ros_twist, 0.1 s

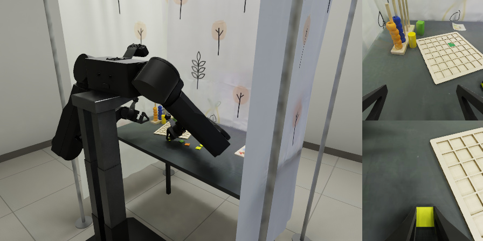R 374 97 20, 1 69 -73, 100 1 3, 23. L 331 275 113, 89 0 -45, 0 -100 0, 99. Camera -559 -776 589, 72 60 -34, 64 -77 0

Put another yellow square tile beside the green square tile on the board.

right_twist: {linear: {x: 0.000, y: 0.000, z: 0.000}, angular: {x: 0.00, y: 0.00, z: 0.00}}
right_gripper: {position: 0.017}
left_twist: {linear: {x: 0.000, y: 0.000, z: 0.000}, angular: {x: 0.00, y: 0.00, z: 0.00}}
left_gripper: {position: 0.099}
